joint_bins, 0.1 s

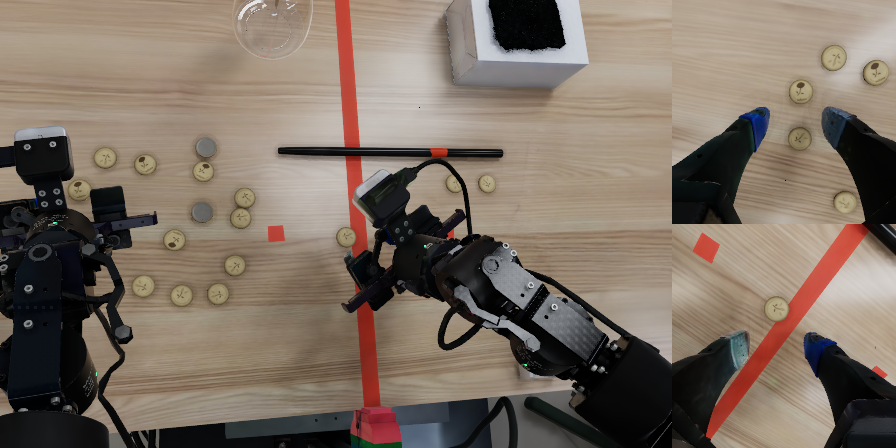R joints 16 12 -51 73 22 -9 -51, 267 0 32, 32 23 -92, 58 -81 0, 44. L joints -11 -37 21 58 -45 3 29, 322 321 34, 53 9 -84, 15 -99 -1, 45. Camera 151 201 701, 20 -24 -95, -6 -97 23

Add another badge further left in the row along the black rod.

128 128 128 128 128 128 128 125 126 129 129 124 129 127 127 127
